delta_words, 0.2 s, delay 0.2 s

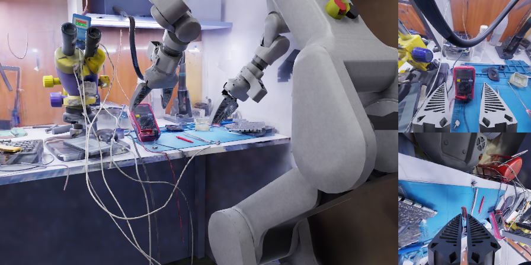R 54 227 1238, -59 80 7, -65 -43 -62, 13. L -168 165 1173, -37 75 54, 82 0 57, 107. Camera 288, 0 21 98, 100 -1 0

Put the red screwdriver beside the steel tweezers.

R right 2 down 36 near 16 tipnear 1 tipleft 1 close 6 L right 0 tipaway 0 open 1
